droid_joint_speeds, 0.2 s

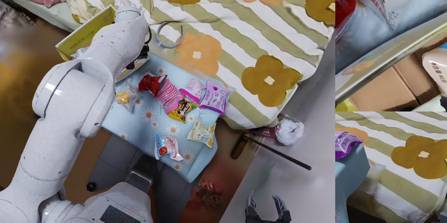R joints -131 -76 151 -123 10 28 72, 250 -403 245, 75 32 -58, 39 -92 -1, 79. L joints -27 -95 105 -75 -47 -43 -29, 452 284 185, -14 16 -98, -57 79 21, 78. Camera 314 22 1039, 4 2 -100, 49 -87 0

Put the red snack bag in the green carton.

[0.00, 0.00, 0.00, 0.00, 0.00, 0.00, 0.00, 0.00, 0.30, -0.26, -0.20, 0.42, -1.47, 0.79, -1.14, 0.01]
